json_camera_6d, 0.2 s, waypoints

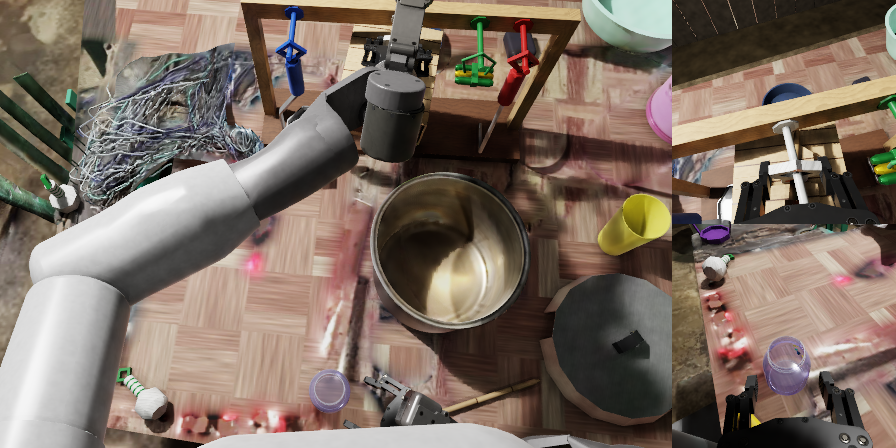R 38 255 829, -79 -20 58, 44 -84 32, 59. L 87 -243 809, 13 -53 83, 98 20 -3, 46. Camera 967, 0 -35 -94
{"right": {"position": [0.038, 0.255, 0.829], "rotation": [-0.422, -0.506, -0.752, 0.443, -0.839, 0.315], "gripper": 0.059}, "left": {"position": [0.087, -0.243, 0.809], "rotation": [0.152, -0.821, -0.550, 0.979, 0.201, -0.029], "gripper": 0.046}}

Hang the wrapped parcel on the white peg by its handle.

{"right": {"position": [0.038, 0.255, 0.829], "rotation": [-0.423, -0.505, -0.752, 0.443, -0.840, 0.314], "gripper": 0.060}, "left": {"position": [0.087, -0.241, 0.812], "rotation": [0.150, -0.824, -0.547, 0.979, 0.201, -0.033], "gripper": 0.001}}
